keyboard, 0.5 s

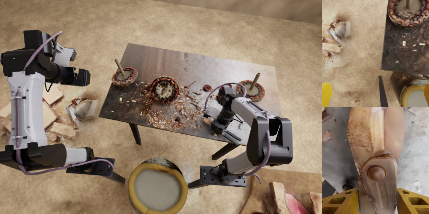R 308 830 316, 1 100 -8, 63 6 77, 37. L -330 557 412, 4 89 46, 100 0 -9, 94. Camera 855, 2 89 46, 100 -2 0

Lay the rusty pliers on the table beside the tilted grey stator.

R> a21 r13 s2 x37
